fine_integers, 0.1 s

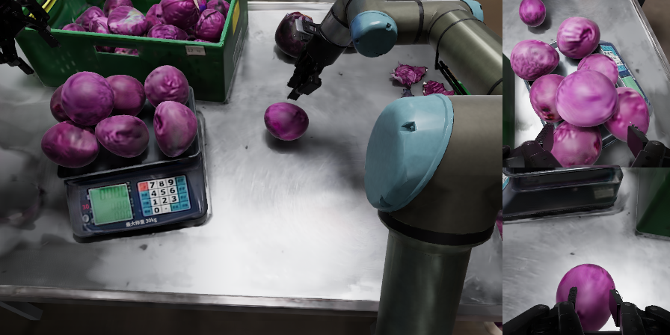R 691 -29 166, -7 46 -89, 100 9 -3, 38. L 585 483 344, -10 -37 -92, -97 25 0, 81. Camera -6 15 859, 55 6 -83, 6 -100 -3
69096,-2852,16601,-18581,-20088,-4168,3762,58488,48340,34373,17139,-22219,3433,8062

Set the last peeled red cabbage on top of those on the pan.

68894,-8207,14740,-17940,-20204,-4695,3785,58488,48338,34378,17148,-22221,3441,8023
